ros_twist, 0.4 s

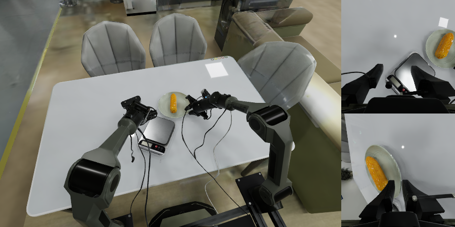R 472 -115 38, 42 41 -81, -57 -57 -59, 16. L 399 151 127, 41 9 -91, 20 -98 0, 67. Camera -26 92 784, 55 -11 -83, -20 -98 0

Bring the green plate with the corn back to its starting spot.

right_twist: {linear: {x: -0.023, y: -0.017, z: 0.047}, angular: {x: 0.00, y: 0.00, z: -0.01}}
right_gripper: {position: 0.020}
left_twist: {linear: {x: 0.000, y: 0.000, z: 0.000}, angular: {x: 0.00, y: 0.00, z: 0.00}}
left_gripper: {position: 0.068}
